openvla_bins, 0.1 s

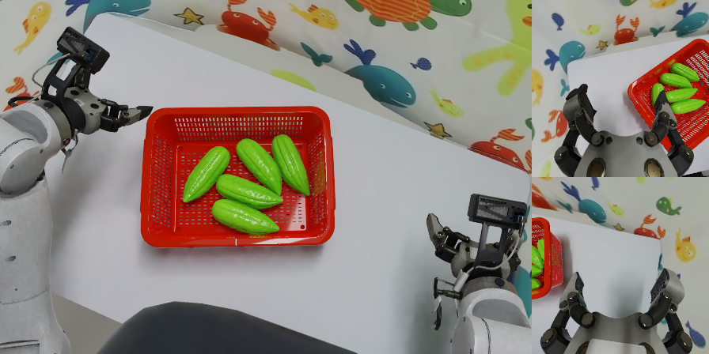R 325 72 821, 15 -60 78, 98 18 -5, 121. L -241 -143 857, 43 -46 78, 83 53 -15, 109. Camera 1013, 0 -26 -97

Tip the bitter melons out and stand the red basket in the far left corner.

128 135 125 131 127 120 255 127 134 132 114 128 123 139
